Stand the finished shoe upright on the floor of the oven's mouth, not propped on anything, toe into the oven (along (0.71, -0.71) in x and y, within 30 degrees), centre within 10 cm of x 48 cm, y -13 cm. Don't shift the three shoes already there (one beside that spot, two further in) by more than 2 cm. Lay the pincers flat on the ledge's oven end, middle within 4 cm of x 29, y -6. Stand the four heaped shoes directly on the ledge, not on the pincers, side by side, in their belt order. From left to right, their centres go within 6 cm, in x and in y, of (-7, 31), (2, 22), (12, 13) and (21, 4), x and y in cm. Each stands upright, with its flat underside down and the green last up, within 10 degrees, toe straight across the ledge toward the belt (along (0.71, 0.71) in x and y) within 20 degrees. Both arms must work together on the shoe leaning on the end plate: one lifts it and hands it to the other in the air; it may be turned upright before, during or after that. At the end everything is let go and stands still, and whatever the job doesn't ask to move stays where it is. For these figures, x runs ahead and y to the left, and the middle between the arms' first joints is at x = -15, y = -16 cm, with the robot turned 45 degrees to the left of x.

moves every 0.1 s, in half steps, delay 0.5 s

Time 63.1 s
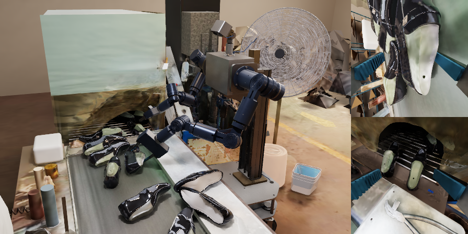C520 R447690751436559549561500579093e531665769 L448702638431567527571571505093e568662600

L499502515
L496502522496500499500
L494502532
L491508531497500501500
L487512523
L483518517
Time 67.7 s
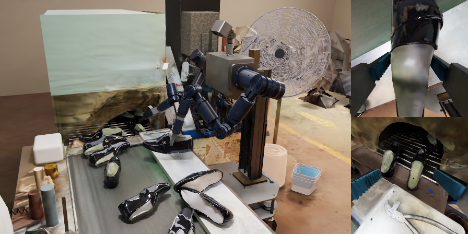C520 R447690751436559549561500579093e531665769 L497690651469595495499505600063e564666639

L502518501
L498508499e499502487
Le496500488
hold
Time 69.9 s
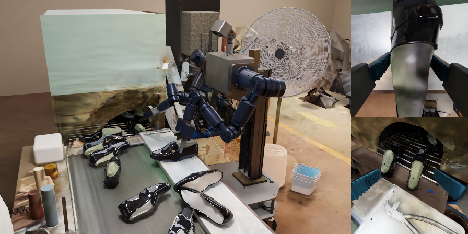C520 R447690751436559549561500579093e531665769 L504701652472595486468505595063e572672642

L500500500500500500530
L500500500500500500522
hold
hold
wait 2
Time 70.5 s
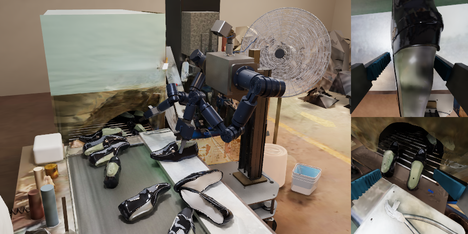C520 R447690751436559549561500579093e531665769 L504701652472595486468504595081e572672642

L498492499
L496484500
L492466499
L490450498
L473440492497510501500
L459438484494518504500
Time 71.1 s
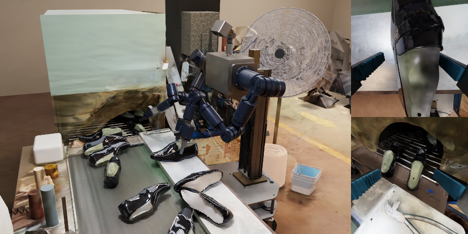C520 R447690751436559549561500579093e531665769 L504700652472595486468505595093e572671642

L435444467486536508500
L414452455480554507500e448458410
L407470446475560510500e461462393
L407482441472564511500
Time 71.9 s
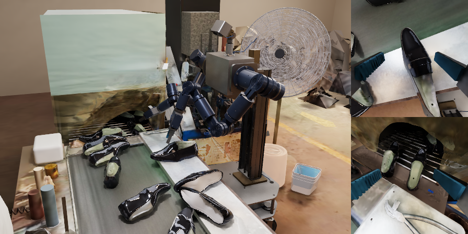C520 R447690751436559549561500579093e531665769 L487682645462591486501515599093e557660631

L412504445463556512500
L414510446463552512500
L420534451466544511500e507494477
L427556455470536510500e508508495
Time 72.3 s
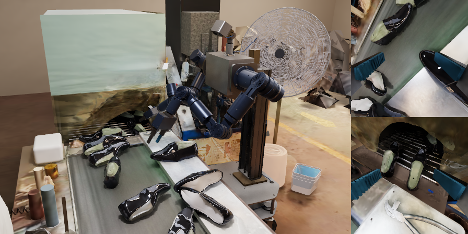C520 R447690751436559549561500579093e531665769 L467680633448585487544539581093e554653611

L437570463476530506500
L442572467478526507500
L460554476483518504500
L476534484490512503500e499512519
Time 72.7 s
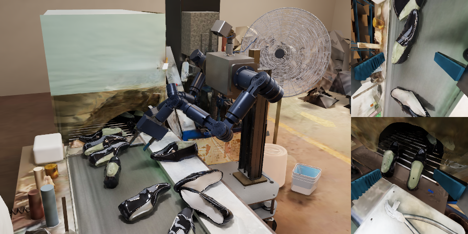C520 R447690751436559549561500579093e531665769 L448682622436576489566562542093e555647599

L487514495497506503500e503512516
L497504501
hold
hold
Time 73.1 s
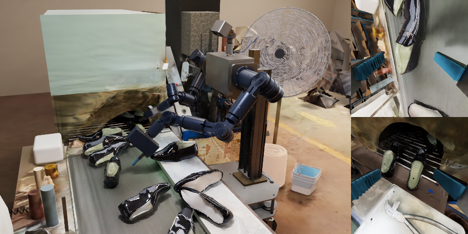C520 R447690751436559549561500579093e531665769 L435697614430571490569571515093e555648599

hold
L490508498
L480516497
L471524498
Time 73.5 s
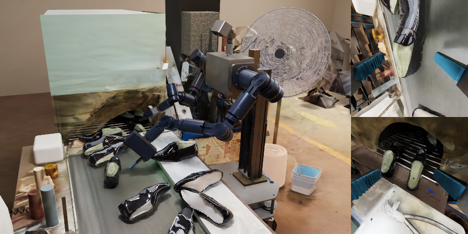C520 R447690751436559549561500579093e531665769 L433699613428569491568572510093e555649601

L465526497
L468524501
L472520500
L475520499
L475520499
L480516501
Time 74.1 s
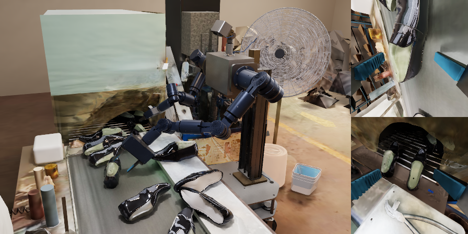C520 R447690751436559549561500579093e531665769 L428704612429570491569572510093e552647604

L485510501
L493504502
hold
hold
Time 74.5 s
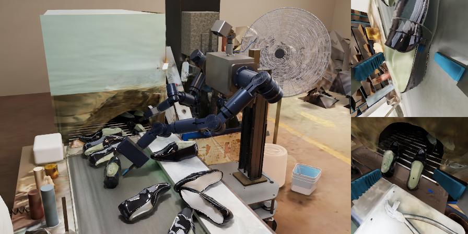C520 R447690751436559549561500579093e531665769 L422708611428569491568572510093e546641611

hold
hold
L500500500498500499460
L502500501498500499460
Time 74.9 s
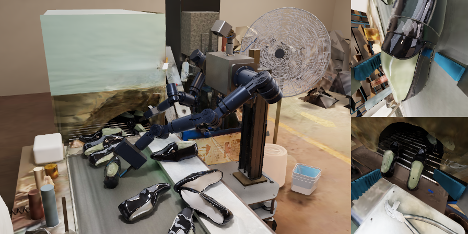C520 R447690751436559549561500579093e531665769 L420710612428569491568572510093e543637616

L508496501500500500460
L515494501501500498460
L521492501501500498460
L523490502500500500460
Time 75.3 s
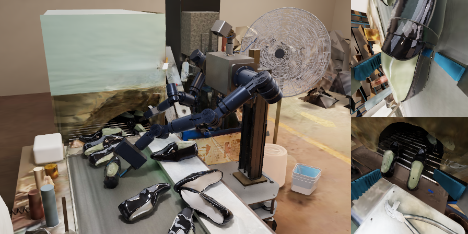C520 R447690751436559549561500579093e531665769 L420710612428569491568572510090e543637616

L528492500500500500460
L530490501498500499460
L533492502499500497460
L533486504500500500460
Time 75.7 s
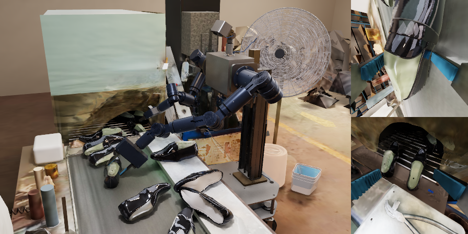C520 R447690751436559549561500579093e531665769 L421708612428569491568572510079e545640613

L533488504500500500460
L533490504
L525494501e523526496
L520496503e518522503
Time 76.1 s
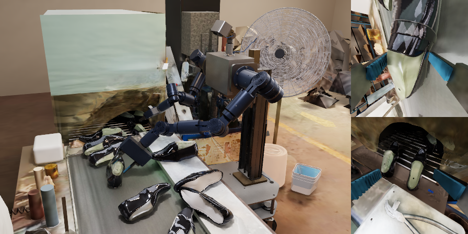C520 R447690751436559549561500579093e531665769 L427707613429570491569572511072e551646606

L510496502
hold
hold
hold
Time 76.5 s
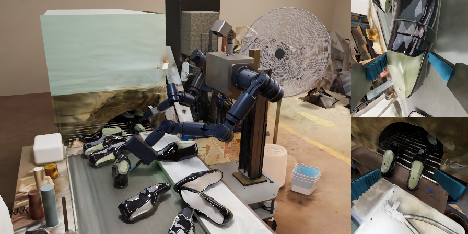C520 R447690751436559549561500579093e531665769 L435705613430570491570571510072e556651602

hold
hold
hold
hold
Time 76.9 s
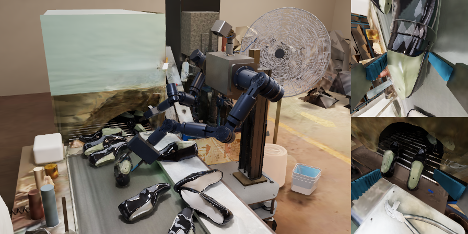C520 R447690751436559549561500579093e531665769 L436705613430571491570571510072e558653602

hold
L507494498500492500490
L514488497503482499490
L530474494503466497490
L542464490506454496490
L544458491507448494490
L548458486507446494490
L550456493506446496490
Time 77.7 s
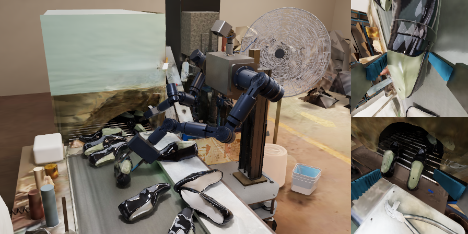C520 R447690751436559549561500579093e531665769 L437704612430571488569571514072e558654603

L549462495507446494490
L555478497507446494490
L556488504507444494490
L560496506507444494490
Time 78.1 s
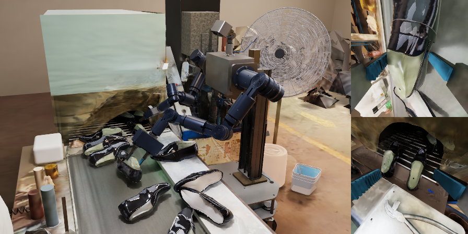C520 R447690751436559549561500579093e531665769 L446696610441574468562567541072e555654612

L559496507507446494490e473462537
L561498508508446495490e474456529
L559498507507446494490
L560498510507448494490
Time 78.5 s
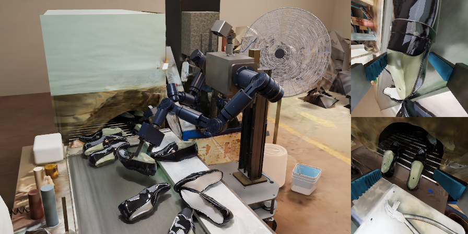C520 R447690751436559549561500579093e531665769 L458690609462578451542562566072e549650623

L563496513506450496490
L571498521506462496490
L577500527503476497490e515534493
L584504527501482496490e526552488
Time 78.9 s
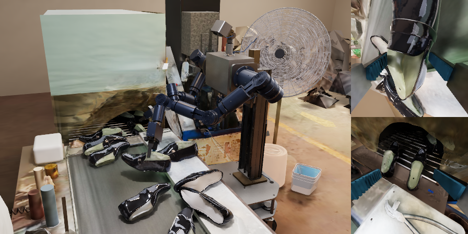C520 R447690751436559549561500579093e531665769 L471690610487582445512556582072e544642631

L587506529501486496490
L577512527503488499490
L564520522501492496490
L549524518
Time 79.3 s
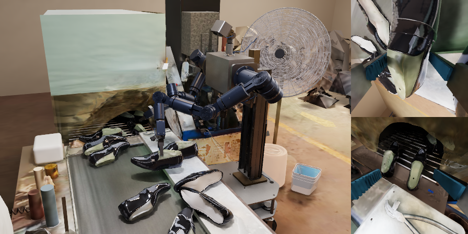C520 R447690751436559549561500579093e531665769 L485690614507585448487553584072e543640636

L537528514
L522522508e515520489
L516516504e508512486
L508506501
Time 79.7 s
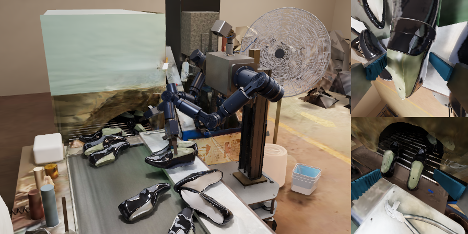C520 R447690751436559549561500579093e531665769 L501691620513586450479552583072e549650636

L504502501
hold
hold
L500502500
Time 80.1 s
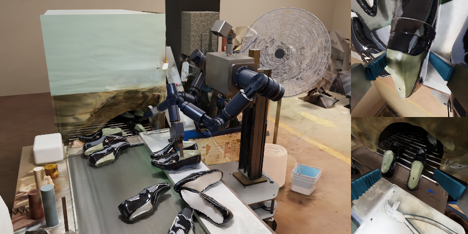C520 R447690751436559549561500579093e531665769 L508695623515585450478552583072e554656636

L501504498
L500504500
L500506500
L502506501
L502504501
L500504500
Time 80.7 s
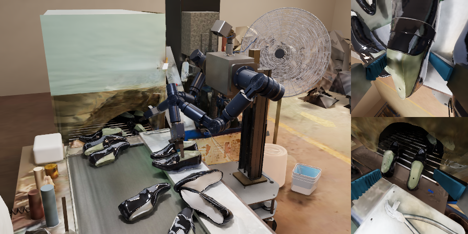C520 R447690751436559549561500579093e531665769 L508696622515585450479552583072e554656636

L500506500
L500506500e499500487
L501506498e499500487
L501504498
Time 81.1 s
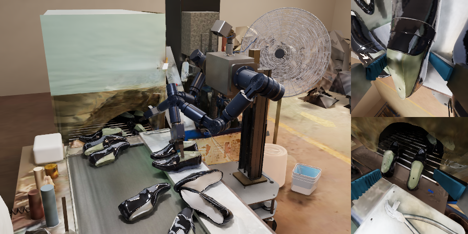C520 R447690751436559549561500579093e531665769 L509697623515585450479552583072e554657636

L500504500
L500504500
L500500500
hold
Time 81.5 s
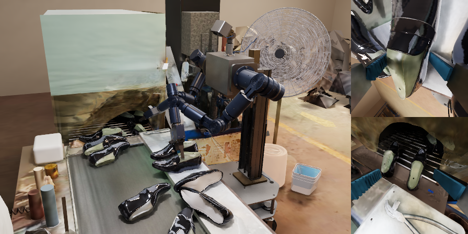C520 R447690751436559549561500579093e531665769 L509698623515585450478552583072e554657635

hold
hold
L500502500500500500521
L500500500500500500521
L500500500500500500515
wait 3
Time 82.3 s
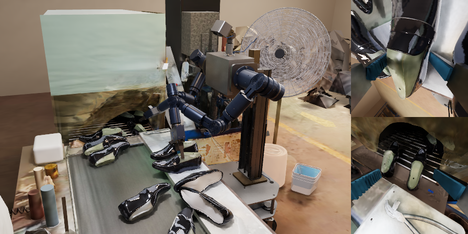C520 R447690751436559549561500579093e531665769 L509699623515585450478552583075e554657634

L492490503
L486482508
L473458520510508497500
L463438529519514496500
L470432534537526493500
L485438535552538487500e471454459
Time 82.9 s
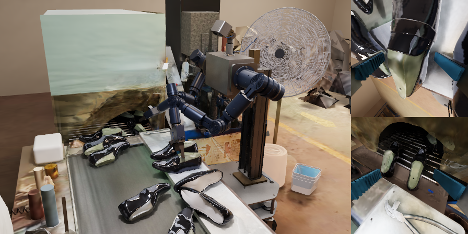C520 R447690751436559549561500579093e531665769 L508698623515585450478552582092e554656634

L495448530557544490500e479462432
L501452526560550495500
L503456525559550501500
L502456524559548507500
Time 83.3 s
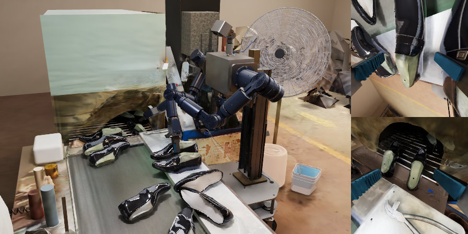C520 R447690751436559549561500579093e531665769 L503689627513590458488543589092e549649634

L503458525560548512500e512492430
L503458525559548514500e515490420
L504456523556548521500
L503456525558544528500
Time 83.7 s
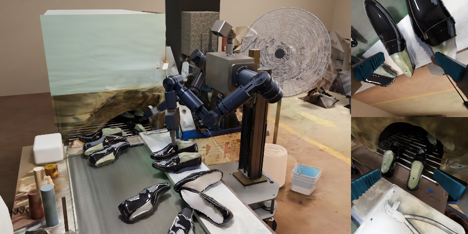C520 R447690751436559549561500579093e531665769 L502678634511599496523501597092e545643623

L503458525557540535500e536518443
L503456525557538536500e540520440
L505454526555536540500
L505452527557532543500
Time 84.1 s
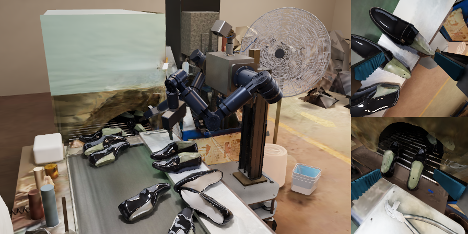C520 R447690751436559549561500579093e531665769 L503668640507593536559467574092e548641610

L504452529554526544500
L505452527550522544500e529532496
L505464521535514532500e524522494
L502478511522506521500
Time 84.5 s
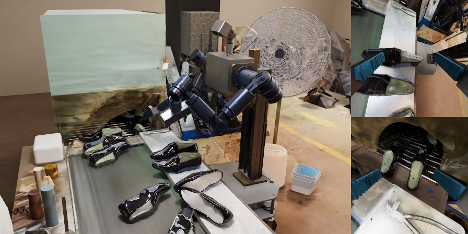C520 R447690751436559549561500579093e531665769 L503658645502571570587464534092e554645601

L500490504511504511500
hold
hold
hold
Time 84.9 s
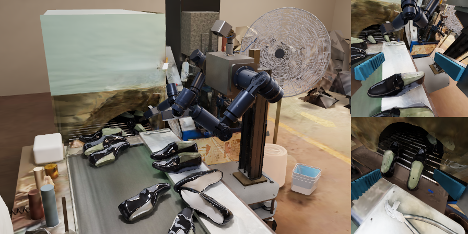C520 R447690751436559549561500579093e531665769 L504648651499541591599487506092e559651600

hold
R495500496501496498500e500500500
R479504481501488496500e496498499
R460510464503478497500e493496497
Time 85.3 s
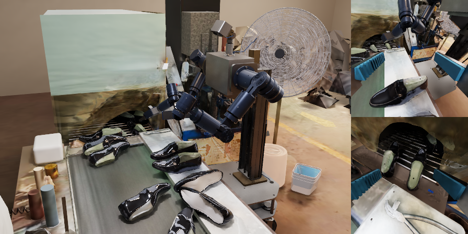C520 R447690751436559549561500579093e531665769 L504647652499534594600493504092e561653601

R443514446506468496500e488494498
R434518430507460494500e486492497
R427520417506454496500e484490496
R427520406505450498500e482490496
R432518397504448500500e481490495
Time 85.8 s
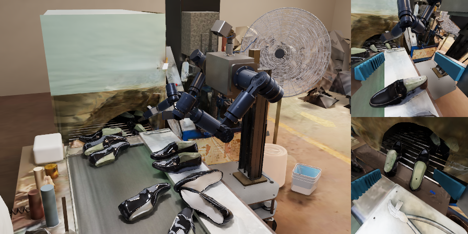C520 R444690748433559545556499583093e530665769 L504647652499534594600493504092e561653601

R438512393501448503500e481488495
R444506393500452504500e481488495
R453498399499456508500e481486495
R462490409496460509500e484490496
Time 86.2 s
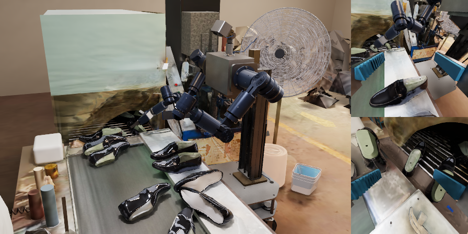C520 R430694732424560526527493596093e527663768 L504647652499534594600493504092e561653601

R472488421496466509500e486492497
R479486437495474509500e488492498
R485486454495482509500e492494499
R491492473498490506500e496496499
